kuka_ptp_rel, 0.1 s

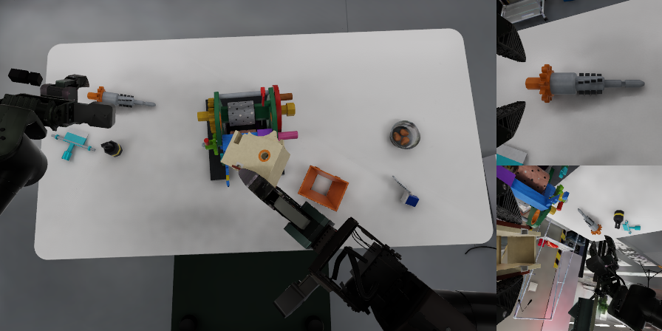R joints -47 -69 87 -155 55 36 22, 367 -4 294, 66 68 -31, 9 35 93, 64. L joints -59 57 -72 -80 -22 17 -49, 606 404 74, 46 7 -88, -88 19 -44, 51. Camera 284 -8 867, 17 1 -99, -3 -100 -1

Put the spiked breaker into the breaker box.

R: PTP_REL {A1 0.02, A2 0.02, A3 0.02, A4 0.06, A5 -0.01, A6 -0.03, A7 -0.03}
R: GRIP(51.4)
L: GRIP(52.1)
